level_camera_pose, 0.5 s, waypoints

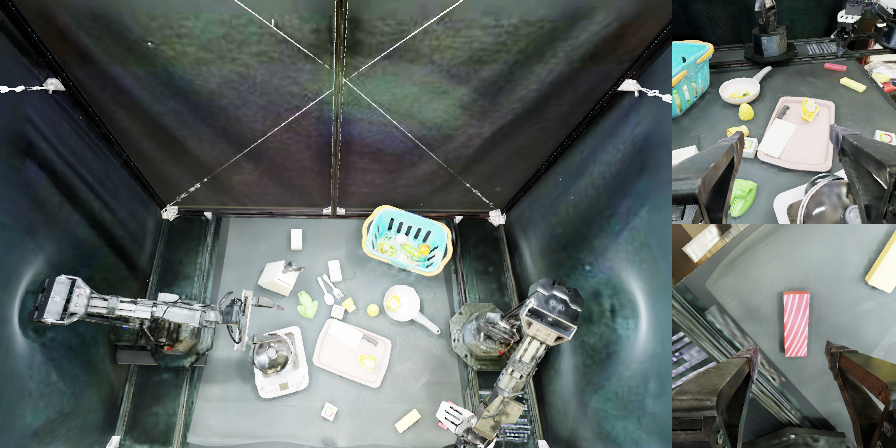R 354 1190 -41, 0 100 0, -85 0 53, 51. L -131 1051 199, 98 19 -5, -5 3 -100, 68. Camera 1262, 2 90 43, 100 -2 0
R588798240500600500415500553051 L467763300598519495495503400068

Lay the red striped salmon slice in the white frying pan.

R589811243501600501415500553050
